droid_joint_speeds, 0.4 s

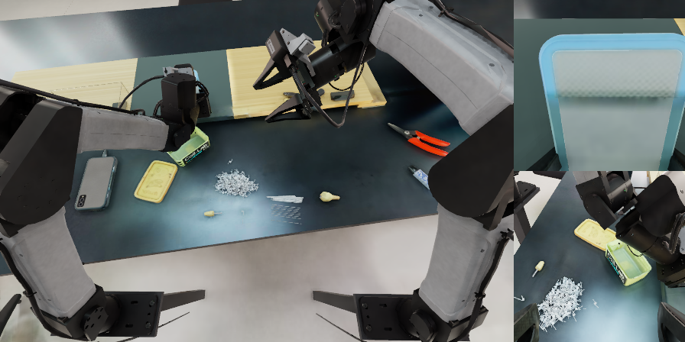R joints 20 126 123 -76 -62 -84, 373 -15 192, -22 85 -47, 95 30 10, 78. L joints -19 122 67 27 -24 -14, 541 193 33, 89 12 -44, 14 -99 2, 59. Camera 59 -3 518, 44 1 -90, 1 -100 -1

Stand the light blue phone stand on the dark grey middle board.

[0.00, 0.00, 0.00, 0.00, 0.00, 0.00, 0.20, 0.00, 0.00, -0.01, 0.02, 0.01, 0.01, 0.81]
